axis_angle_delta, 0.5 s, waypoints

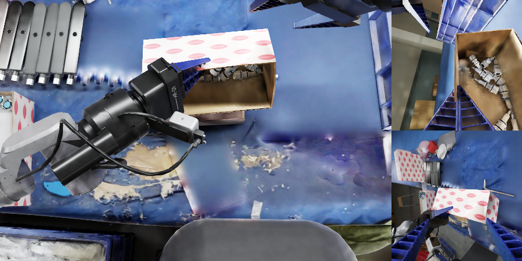R 445 -90 307, 16 64 -75, 5 -76 -64, 99. L 409 16 204, 57 -80 -22, -41 -5 -91, 3. Camera 161 8 865, 19 4 -98, 1 -100 -4

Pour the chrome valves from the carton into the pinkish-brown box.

right position: 0.0 0.0 0.0; rotation: 0.42 -0.72 0.55 0.1; gripper: 10.0
left position: 1.6 3.9 -2.2; rotation: 0.12 -0.99 -0.05 12.4; gripper: 0.0
